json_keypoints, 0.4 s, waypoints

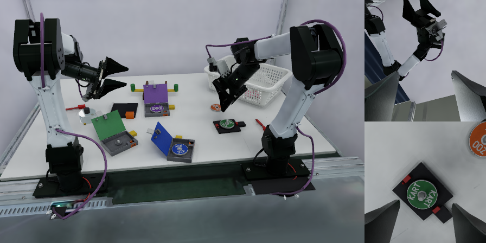R 275 -214 95, 36 41 -84, 75 -67 -1, 69. L 304 161 206, 10 -90 -43, 93 -7 37, 72. Camera -575 52 607, 82 -9 -56, -11 -99 0
{"right": {"points": [232.3, -263.7, 195.8, 242.0, -184.2, 95.9, 308.3, -243.6, 94.8]}, "left": {"points": [292.2, 268.6, 256.9, 346.7, 157.3, 222.7, 261.2, 164.0, 188.9]}}

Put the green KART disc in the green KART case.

{"right": {"points": [219.3, -266.3, 157.6, 231.5, -183.6, 60.4, 299.3, -243.3, 60.2]}, "left": {"points": [292.3, 268.6, 256.8, 347.0, 157.1, 223.0, 260.9, 163.9, 188.9]}}
